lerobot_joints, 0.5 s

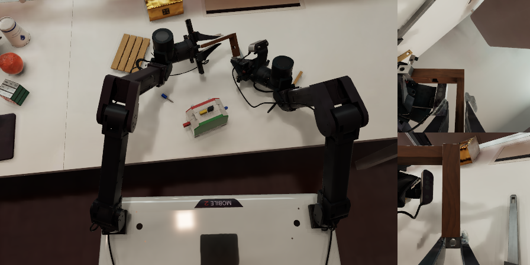R joints 14 128 63 50 -32 17, 510 -80 54, 66 71 -25, 58 -69 -43, 14. L joints -18 140 95 41 52 -136, 544 -15 122, 34 -94 -5, 75 24 62, 19. Camera -36 55 902, 33 0 -95, -3 -100 -1
{"right_j1.pos": 14.4, "right_j2.pos": 128.0, "right_j3.pos": 62.7, "right_j4.pos": 49.7, "right_j5.pos": -31.7, "right_j6.pos": 16.8, "right_grip.pos": 16, "left_j1.pos": -17.7, "left_j2.pos": 139.9, "left_j3.pos": 95.2, "left_j4.pos": 41.0, "left_j5.pos": 52.4, "left_j6.pos": -135.5, "left_grip.pos": 22}

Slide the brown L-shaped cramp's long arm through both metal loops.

{"right_j1.pos": 14.4, "right_j2.pos": 122.0, "right_j3.pos": 60.3, "right_j4.pos": 36.6, "right_j5.pos": -25.8, "right_j6.pos": 11.9, "right_grip.pos": 0, "left_j1.pos": -16.5, "left_j2.pos": 137.9, "left_j3.pos": 90.9, "left_j4.pos": 43.5, "left_j5.pos": 53.6, "left_j6.pos": -124.7, "left_grip.pos": 22}
